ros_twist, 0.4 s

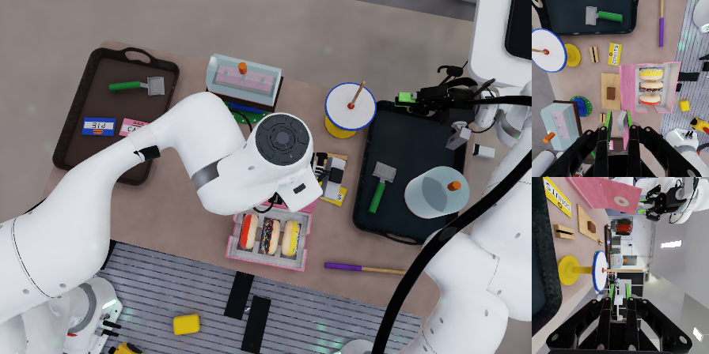R 693 -320 189, -14 99 -2, -1 2 100, 25. L 413 -62 269, 9 0 -100, -100 -4 -9, 32. Camera 232 -73 1048, 21 5 -98, 22 -98 0

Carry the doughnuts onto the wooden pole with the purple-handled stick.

right_twist: {linear: {x: 0.000, y: 0.000, z: 0.000}, angular: {x: 0.00, y: 0.00, z: 0.00}}
right_gripper: {position: 0.025}
left_twist: {linear: {x: -0.005, y: 0.000, z: 0.123}, angular: {x: 0.00, y: 0.01, z: 0.00}}
left_gripper: {position: 0.033}
